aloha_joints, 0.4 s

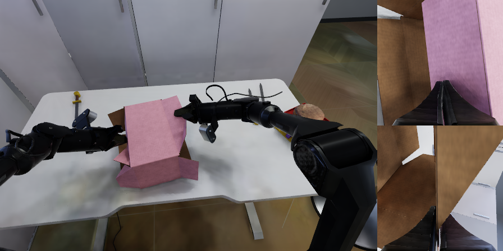R joints 11 113 -76 -89 -59 -37, 424 -9 157, 27 92 -29, -8 32 95, 3. L joints 1 88 -53 -60 41 27, 367 173 114, 49 -51 -71, 5 -79 61, 0. Camera -15 -10 607, 65 -5 -76, -7 -100 0
[0.022, 1.529, -0.922, -1.039, 0.712, 0.480, 0.00, 0.188, 1.966, -1.329, -1.561, -1.028, -0.654, 0.03]

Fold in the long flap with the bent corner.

[0.056, 1.564, -0.948, -1.029, 0.728, 0.543, 0.00, 0.188, 1.966, -1.329, -1.561, -1.028, -0.654, 0.00]
